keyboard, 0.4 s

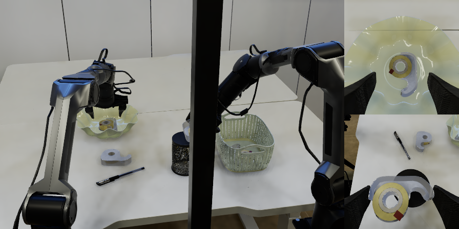R 61 586 1037, -64 76 -8, -13 0 99, 93. L -220 663 1270, -8 88 47, 99 0 16, 81. Camera 737, 0 47 89, 100 0 0

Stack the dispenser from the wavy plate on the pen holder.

R> a19 f6 w19 k1 j6 x11 L> a4 f32 w15 q1 x2
